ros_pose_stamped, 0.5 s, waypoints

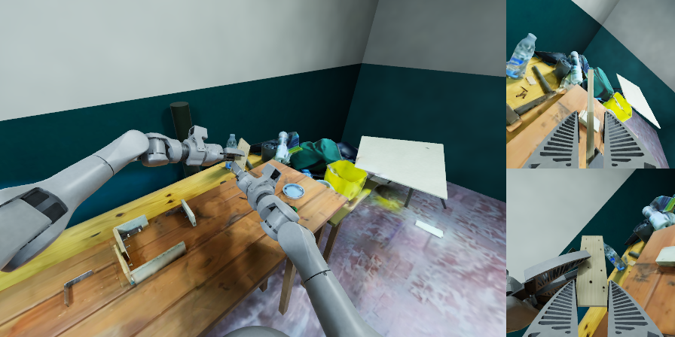R 565 72 152, 92 36 -15, 14 -66 -74, 56. L 621 83 178, 62 -66 -42, -36 -72 59, 43. Base. Camera -105 27 597, 83 -1 -55, -1 -100 1
right_pose: {position: {x: 0.5645, y: 0.0718, z: 0.1519}, orientation: {x: -0.738, y: 0.176, z: -0.537, w: 0.370}}
right_gripper: {position: 0.0558}
left_pose: {position: {x: 0.6214, y: 0.0831, z: 0.1781}, orientation: {x: 0.842, y: -0.043, z: 0.387, w: 0.373}}
left_gripper: {position: 0.0435}
base: {forward: 0.0000, left: 0.0000, turn_left: 0.000}

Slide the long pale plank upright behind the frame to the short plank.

right_pose: {position: {x: 0.5646, y: 0.0718, z: 0.1517}, orientation: {x: -0.738, y: 0.176, z: -0.536, w: 0.370}}
right_gripper: {position: 0.0151}
left_pose: {position: {x: 0.6310, y: 0.0727, z: 0.1726}, orientation: {x: 0.842, y: -0.043, z: 0.387, w: 0.373}}
left_gripper: {position: 0.0444}
base: {forward: 0.0000, left: -0.0001, turn_left: 0.000}
